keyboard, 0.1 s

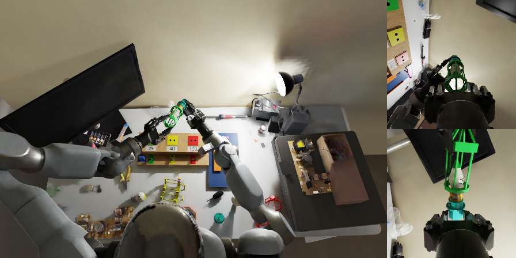R -18 1075 658, -60 -15 79, 44 -89 16, 34. L -73 1019 541, 68 23 70, -24 -83 51, 53. Camera 1305, 2 90 44, 100 -2 0

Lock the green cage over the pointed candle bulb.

R> x34 L> d1 f1 w2 x42
